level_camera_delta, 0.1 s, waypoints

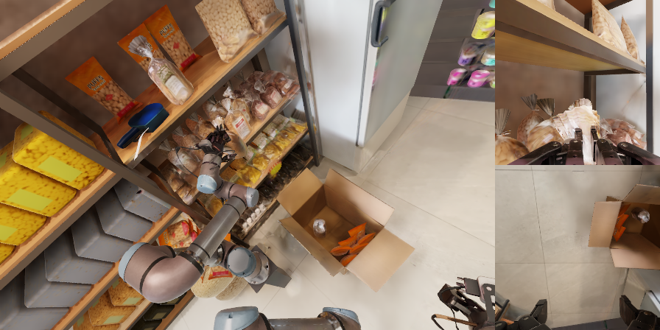R 297 696 -13, 36 88 32, -70 2 71, 88. L -364 608 678, 11 0 99, 99 0 -11, 12. Camera 1802, -29 78 56, 94 35 0

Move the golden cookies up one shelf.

L524478438500498500501
